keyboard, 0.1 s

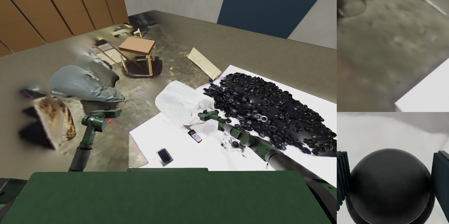R 350 909 645, -31 66 68, 91 0 42, 53. L -407 646 482, -2 69 73, 100 0 2, 86. Base. Camera 1003, 0 81 59, 100 0 0

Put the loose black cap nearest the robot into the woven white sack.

R> a2 f2 w2 x40 L> f1
